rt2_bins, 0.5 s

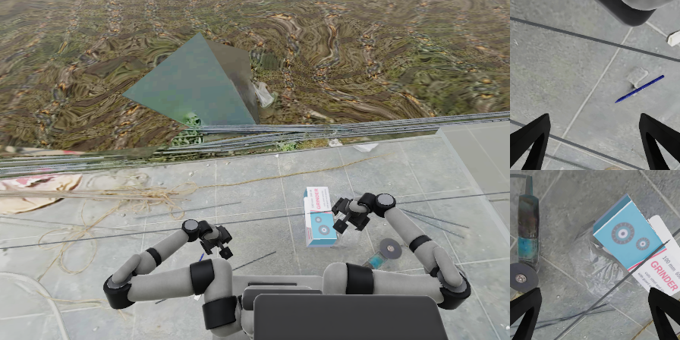R 368 -296 354, -1 1 -100, 66 75 0, 89. L 293 233 238, -9 -7 -99, -60 80 0, 73. Camera -108 50 1405, 57 3 -82, 2 -100 -2

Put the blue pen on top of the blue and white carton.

0 130 105 126 128 128 128 2 128 136 122 125 131 155 67
